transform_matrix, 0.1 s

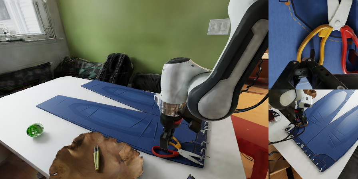R 461 226 23, 0 0 -100, -37 93 0, 65. Camera 240 560 452, 71 -56 -43, -62 -78 -3
matrix: -0.930 -0.368 0.002 0.461 -0.368 0.930 -0.001 0.226 -0.002 -0.002 -1.000 0.023; gripper: 0.065

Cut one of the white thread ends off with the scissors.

matrix: -0.930 -0.368 -0.001 0.461 -0.368 0.930 -0.003 0.227 0.002 -0.002 -1.000 0.022
